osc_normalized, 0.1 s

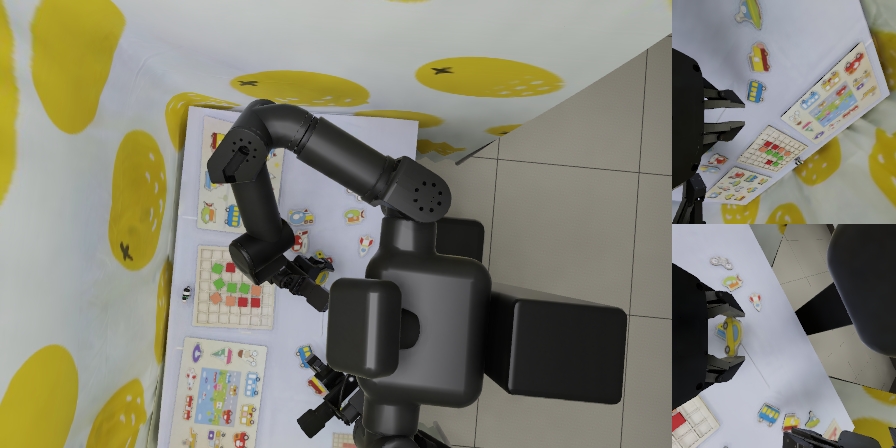R 155 -43 139, -48 10 -87, 45 88 -15, 63. L 154 168 130, 53 -20 -82, 53 -68 51, 22. Camera 129 -119 1473, 0 -5 -100, -100 -10 0

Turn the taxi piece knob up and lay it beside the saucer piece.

[0.005, 0.069, 0.038, 0.014, 0.053, -0.040, 0.11, -0.022, -0.004, 0.040, -0.053, -0.033, 0.018, 0.58]
